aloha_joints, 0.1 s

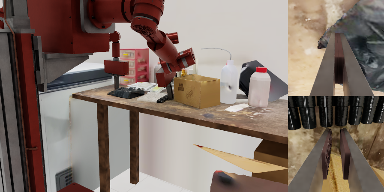R joints 156 -99 -119 -50 14 100 -73, 531 -160 15, 27 -7 -96, 95 18 26, 9. L joints -140 -97 146 -64 -37 100 -46, 491 181 20, 0 0 -100, -12 -99 0, 0. Camera -650 -827 335, 79 56 -23, 58 -81 0
[-2.451, -1.688, 2.544, -1.118, -0.644, 1.742, -0.804, 0.00, 2.731, -1.727, -2.085, -0.867, 0.237, 1.745, -1.274, 0.10]

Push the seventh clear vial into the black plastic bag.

[-2.452, -1.691, 2.541, -1.101, -0.646, 1.735, -0.792, 0.00, 2.735, -1.748, -2.084, -0.850, 0.229, 1.736, -1.260, 0.09]
